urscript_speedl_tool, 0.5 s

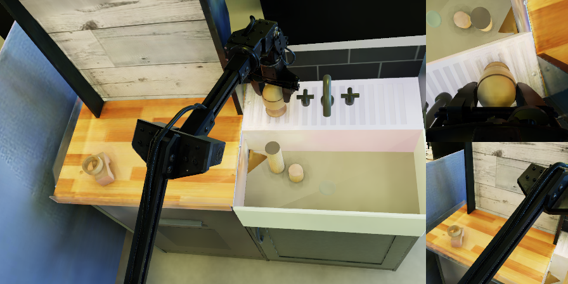R -41 649 463, -2 100 -1, -90 -2 43, 48. Camera 803, -21 85 48, 97 24 0

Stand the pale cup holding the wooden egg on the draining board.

speedl(in_tool([0.000, -0.002, 0.009, 0.00, 0.00, 0.00]), a=5)
rq_move(210)
